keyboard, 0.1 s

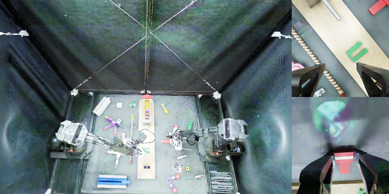R 213 1201 244, -21 98 1, -1 1 -100, 31. L -31 1142 188, 25 94 25, 78 -4 -63, 60. Camera 1216, 2 89 45, 100 -2 0

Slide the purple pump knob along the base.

R> x31 L> x1
